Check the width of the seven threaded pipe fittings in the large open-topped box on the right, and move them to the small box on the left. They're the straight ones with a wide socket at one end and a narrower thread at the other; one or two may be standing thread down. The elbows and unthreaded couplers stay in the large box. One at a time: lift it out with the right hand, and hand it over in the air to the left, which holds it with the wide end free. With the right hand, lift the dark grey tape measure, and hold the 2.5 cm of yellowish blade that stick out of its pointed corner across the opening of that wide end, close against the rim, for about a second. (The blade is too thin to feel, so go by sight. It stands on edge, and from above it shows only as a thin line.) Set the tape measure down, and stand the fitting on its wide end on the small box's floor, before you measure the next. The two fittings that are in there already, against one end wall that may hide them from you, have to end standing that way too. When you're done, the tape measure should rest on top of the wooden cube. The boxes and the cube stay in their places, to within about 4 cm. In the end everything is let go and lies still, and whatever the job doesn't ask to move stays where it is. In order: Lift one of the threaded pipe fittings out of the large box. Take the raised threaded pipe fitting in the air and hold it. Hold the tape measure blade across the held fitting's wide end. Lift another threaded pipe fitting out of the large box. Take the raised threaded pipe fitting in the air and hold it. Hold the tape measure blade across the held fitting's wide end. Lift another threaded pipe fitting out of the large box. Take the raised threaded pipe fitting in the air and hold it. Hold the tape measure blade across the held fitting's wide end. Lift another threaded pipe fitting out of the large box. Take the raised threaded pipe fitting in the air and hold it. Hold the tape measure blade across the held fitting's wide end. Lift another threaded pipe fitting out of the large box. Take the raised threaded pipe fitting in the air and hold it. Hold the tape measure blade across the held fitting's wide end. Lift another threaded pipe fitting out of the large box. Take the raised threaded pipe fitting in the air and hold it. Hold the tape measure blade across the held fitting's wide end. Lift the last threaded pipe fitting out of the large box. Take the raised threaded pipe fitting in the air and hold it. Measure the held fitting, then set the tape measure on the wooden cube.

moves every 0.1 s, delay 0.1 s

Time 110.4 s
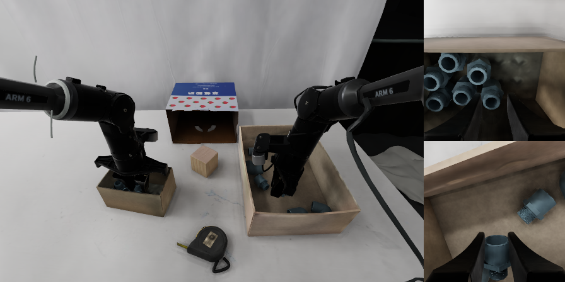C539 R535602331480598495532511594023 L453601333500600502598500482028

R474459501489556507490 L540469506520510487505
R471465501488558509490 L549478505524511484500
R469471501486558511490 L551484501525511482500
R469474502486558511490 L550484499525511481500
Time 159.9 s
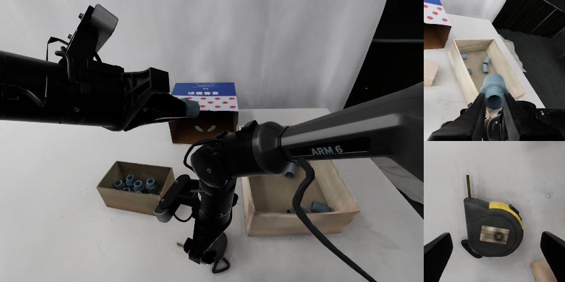C539 R497607302496600504540497592095 L486536315569548554572448454018

R499517500
R499509500
R500504499
R500503499
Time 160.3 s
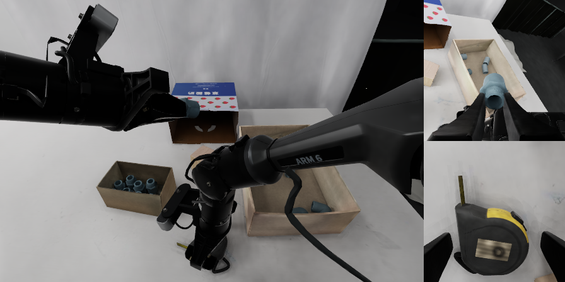C539 R497612303496600505540497592095 L486536315569548554572448454018

R500503498
R501503498
R501503498499500501460
R500501499499500501460
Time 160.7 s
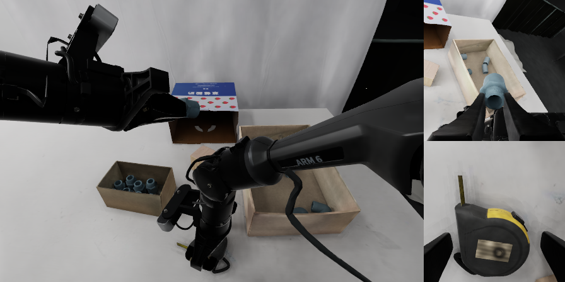C539 R497613303496600505540497592088 L486536315569548554572448454018

R500500500500500501460
R500500500500501500460
R500500500500501500460
R500500500500501500460
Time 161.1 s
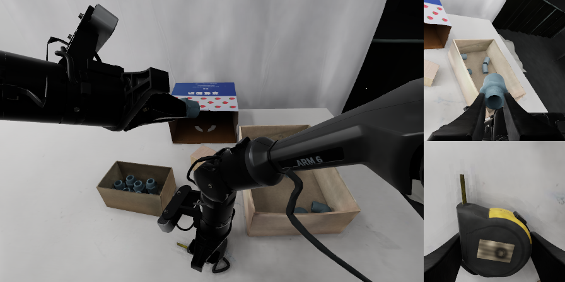C539 R497613302495600505539497592068 L486536315569548554572448454018

R501489500500501501490
R502478500
R513458499501507508490
R523440499503513515490
R528428503503519523490
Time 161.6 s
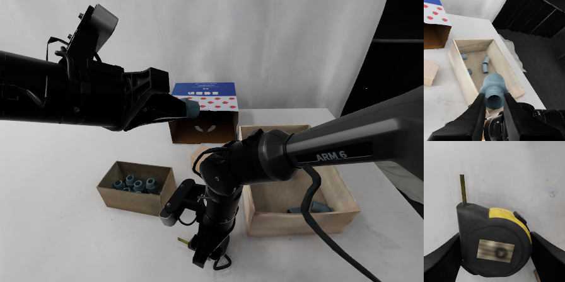C539 R499606302490599506544499590068 L486536315569548554572448454018

R528424505502522527490
R520421510501523530490
R512420514500522531490
R501420520498520532490
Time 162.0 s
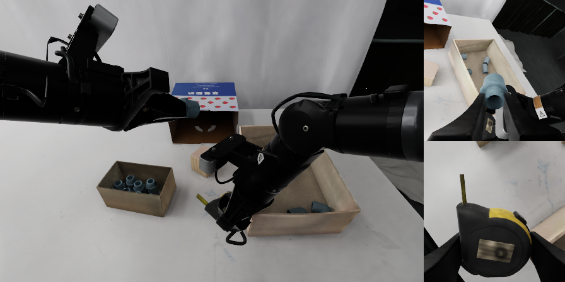C539 R507582305464592514565514575068 L486536315569548554572448454018

R493419525498518532490
R484424524499514529490
R479431519499511525490
R479449505500506516490
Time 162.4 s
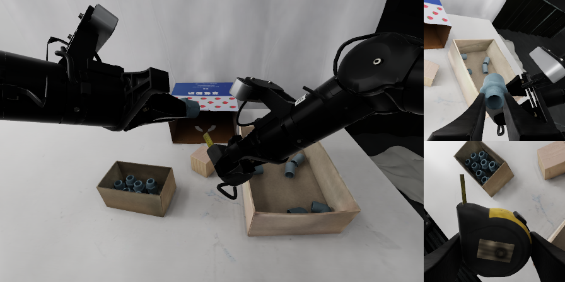C539 R505561313440577522571539559068 L486536315569548554572448454018

R480464495500503509490
R487477493501500504490
R492482496502499503490
R497484500503500502490
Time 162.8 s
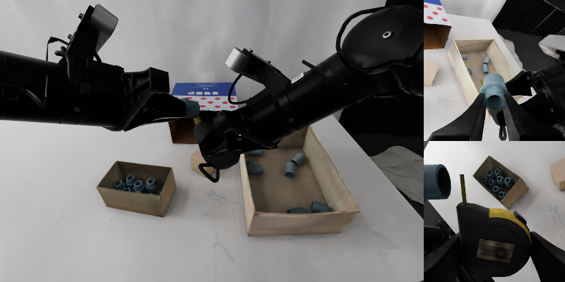C539 R500554312435572522570547554068 L486536315569548554572448454018

R498485500504500502490
R498485500504499502490
R498485500504499502490
R498488500503499501490
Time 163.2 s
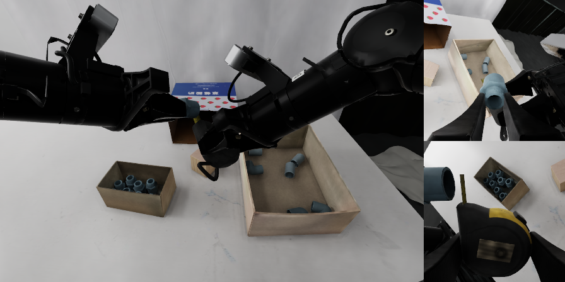C539 R499552312434572523570547554068 L486536315569548554572448454018

R499493500
R500497499
hold
hold
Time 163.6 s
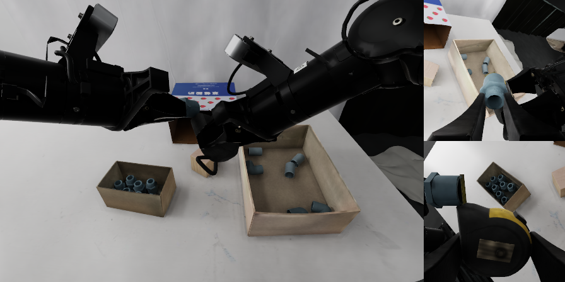C539 R499550312433571524569546556068 L486536315569548554572447454018

hold
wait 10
R505504505 L496507503502503506490
R510508510 L491513506504506513490
R515517522500501496490 L483527512508513526490
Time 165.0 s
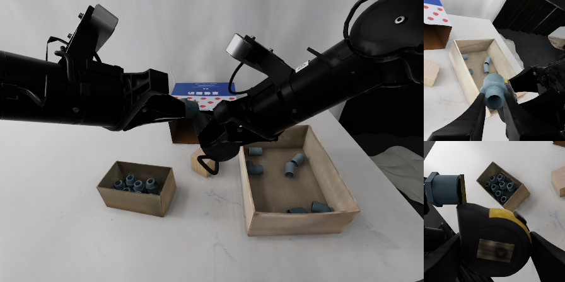C539 R500550313434571524569546556068 L485537315568549554573451452018

R516526532498502493490 L478540517509519537490
R514535542497503489490 L475549520509526543490
R512537549497503485490 L473552520508530545490
R507538552498504483490 L472552520506534544490
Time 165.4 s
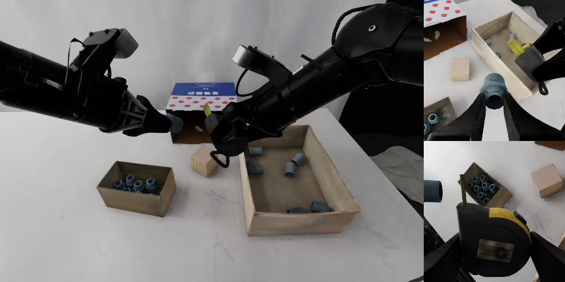C539 R505557323440576524574541553068 L477548321556568547573486433018

R502539554498505483490 L471551520504535543490
R494539552498505483490 L469551521501538541490
R487539552498505483490 L468551521499539540490
R479538548498505483490 L468551520495541538490
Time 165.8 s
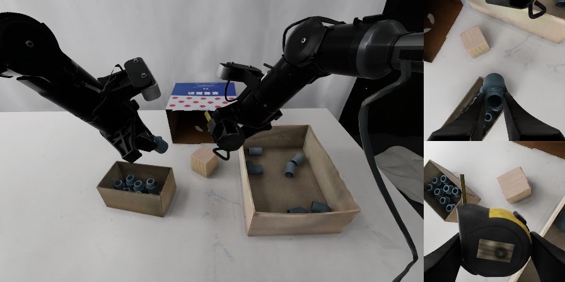C539 R505570341457587524583527549068 L468564328535588533539518410018

R475538545498506484490 L468551520493542537490
R473537537499506484490 L483559517487535530490
R483525521499504489490 L493544509489521518490
R493514508499502494490 L498526501492509509490
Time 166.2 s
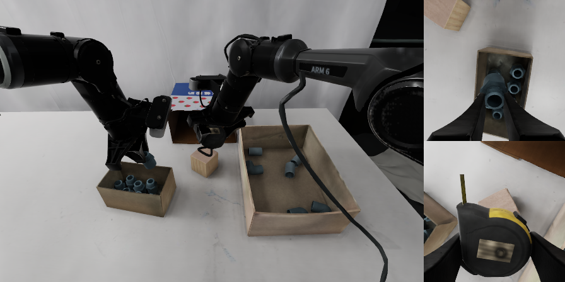C539 R496581355474594524589513544068 L460580335510598516492517402018

R501505501 L500509497496504503490
R502501500 L501503497498502501490
R501502500 L500504497497502501490
R501502500 L500504496497501501490
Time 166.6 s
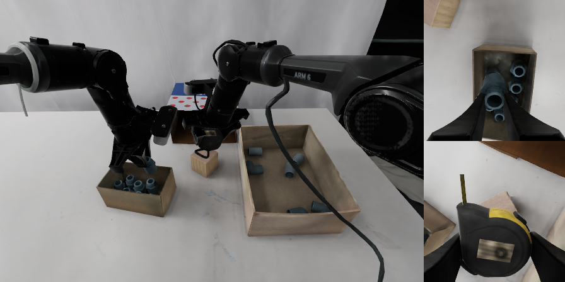C539 R495583356477594524590511543068 L460584336507599513487514402018

L500504497
L500503498
L501502498
hold
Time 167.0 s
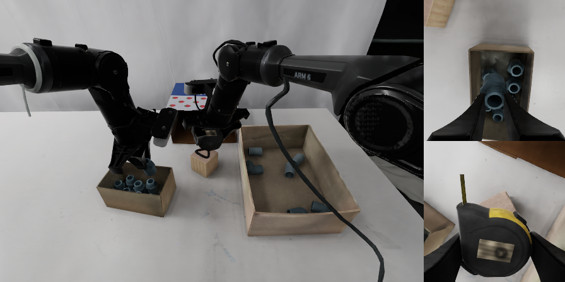C539 R495583356478595524590510543068 L459585335506599511486512402018

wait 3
R495510505499500497490
R491521510497501494490
R490531512495502491490
R491536511494502491490
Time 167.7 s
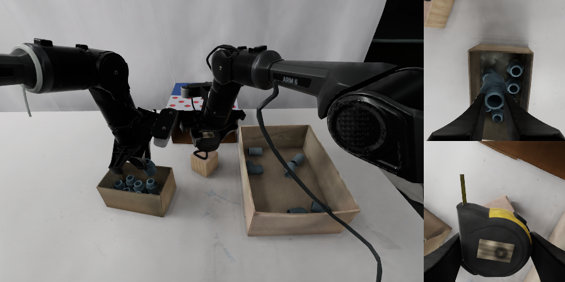C539 R493588359482596522590507543068 L459585335506599511486512402018

R495531506494502493490
R498523503495501495490
R500511500497501497490
R501505500
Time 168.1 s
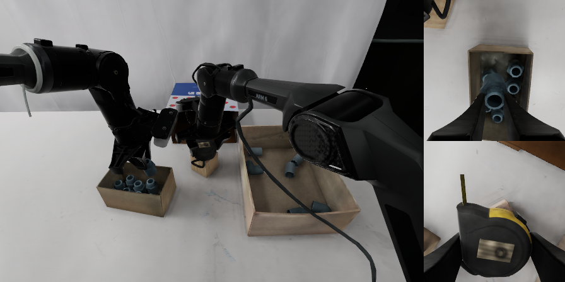C539 R491597361489598517591503542068 L460585335506599511486512402018

R501505499
R501505499
R501505499499500500526
R501504499499500500526
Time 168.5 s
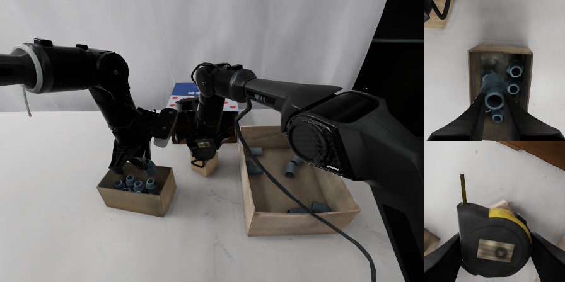C539 R491597361490598517591502541069 L460585335506599511486512402018

R501504499500500499521
R501504499
R501504499
R501504499
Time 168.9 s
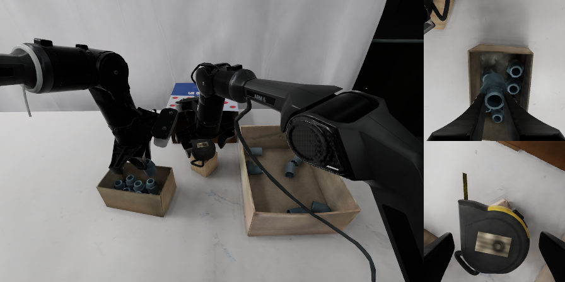C539 R491597361490598517591502541092 L460585335506599511486512402018

R501503499
R501491499502500502500
R501480499504500503500
R513463493507500505500
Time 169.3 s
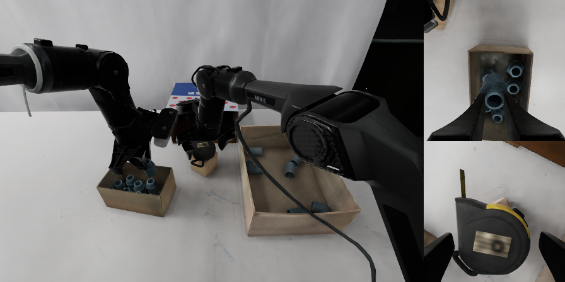C539 R491598360490598517591502541092 L460585335506599511486512402018

R525449489509500506500
R543450482507500505500
R556456478505500503500
R551468479 L501503501499501501490
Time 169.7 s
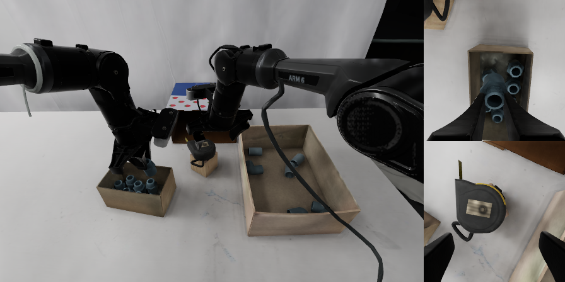C539 R501584355487596524591503541092 L460585335506599511486512402018

R541476483 L503507501498501502490
R521485490 L505514502496502503490
R509491495 L508517505496503503490
R502495498 L509519507496503504490
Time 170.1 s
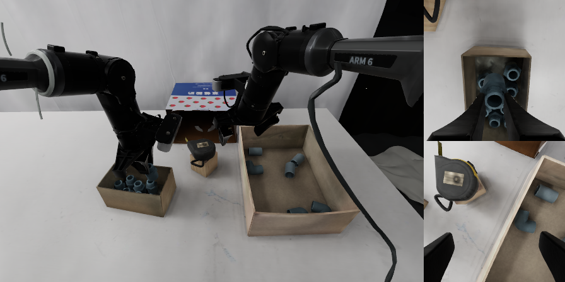C539 R514577351486596525591502541092 L461589335504600506484507401018

R500496499 L509520507496503504490
R500495499 L507515506496503504490
R500495500 L505511506497503503490
R500496500 L502504505
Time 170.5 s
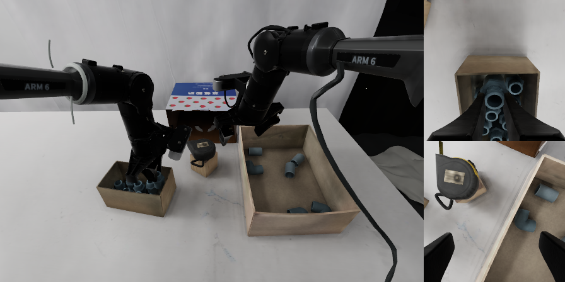C539 R514577350486596525591503541092 L464596335501600499482500402018

R501498500 L500500505
L499498504
L499497504
L499497504
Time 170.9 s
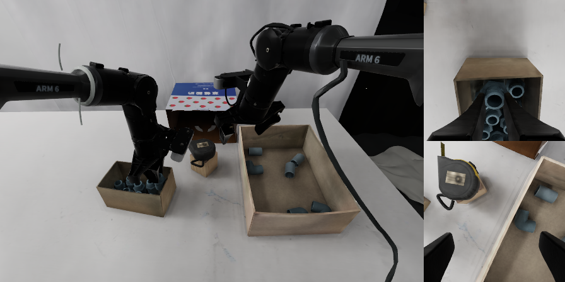C539 R514576350485596526591503541092 L464597335500600498481498402018

L499497504
L499498503
L499499502
hold
hold
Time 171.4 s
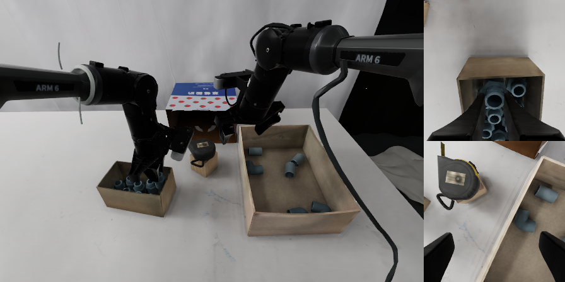C539 R514576350485596525591503541092 L464597336500600499480499402018

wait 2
L499513501501500501490
L499527502
L499535501
L500536501
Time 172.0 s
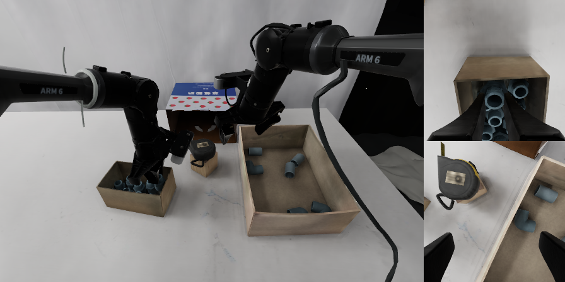C539 R514576350485596525591503541092 L463600336499600499480499402018

L500524500
L501512500
L501505500
L501504500
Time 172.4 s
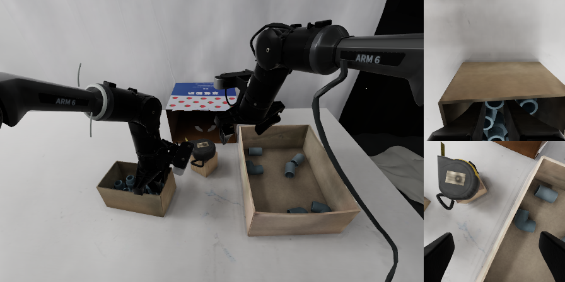C539 R514576350485596525591503541092 L463607336498600499480498402018

L501504499501500500514
L501504499501500500508
L500503499501500500505
hold
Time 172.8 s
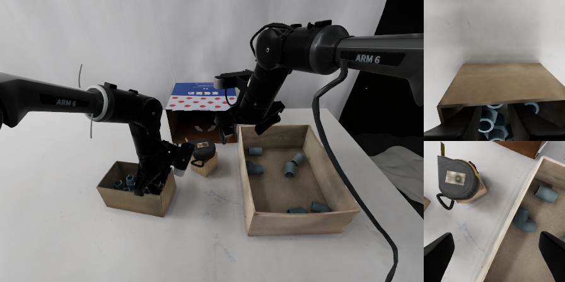C539 R514576350485596525591503541092 L463608336498600500479499402027

hold
hold
hold
L498487499
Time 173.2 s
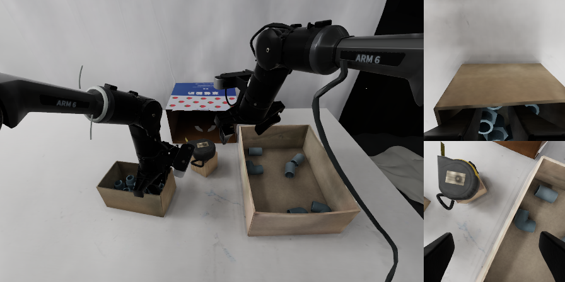C539 R514576350485596525591503541092 L463608336498600500479500402026

L497475499
L492457498501485499500
L486443496502471498500
L482452496503453496500
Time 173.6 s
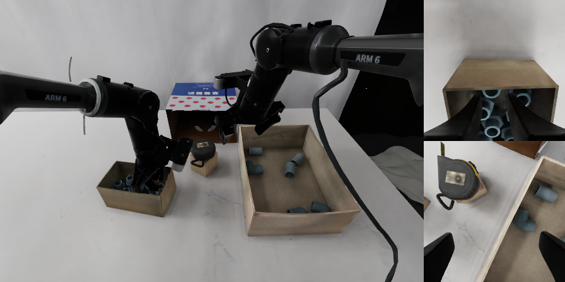C539 R514576350485596525591503541092 L463601336499600500487500401026

L480468497503442495500
L480481497503435494500
L480488495502433494500
L481489495502434493500
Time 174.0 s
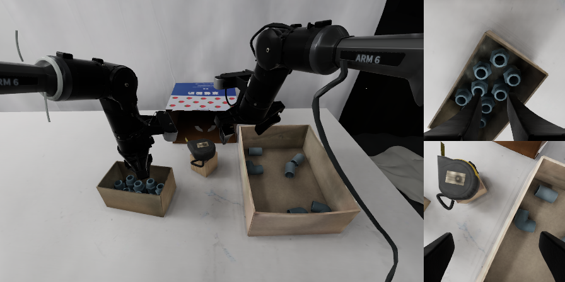C539 R514576350485596525591503541092 L457591335501600504548503412026

L482489498503435492500
L486490500503446492500
L489491501503456493500
L494493501502474495500
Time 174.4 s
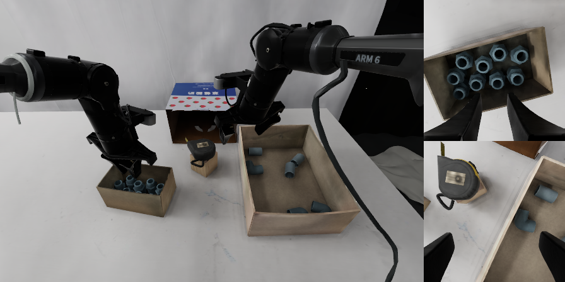C539 R514576350485596525591503541092 L451589333502600507593501462026

L497495501502487497500
L499496502501496498500
L500496502
L500496502
